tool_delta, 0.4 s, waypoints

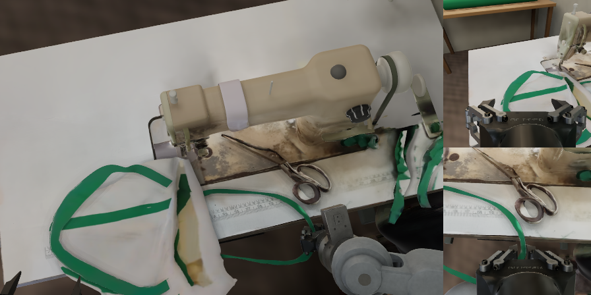R 186 1148 230, -11 91 41, 96 0 27, 16. L -295 970 113, 5 58 81, 100 2 -8, 102. Camera 1162, 0 94 34, 100 0 0

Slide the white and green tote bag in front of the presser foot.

R499500499500500500519 L501502502498499500460
